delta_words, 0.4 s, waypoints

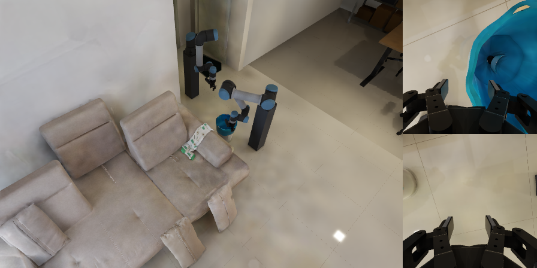R 143 2191 2424, 0 100 0, -51 0 86, 48. L 350 2357 1936, -3 99 12, -30 -12 95, 58. Camera 2677, 0 79 62, 100 -1 0

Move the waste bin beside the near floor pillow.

R right 0 tipaway 0 open 1 L left 1 down 38 away 3 open 1
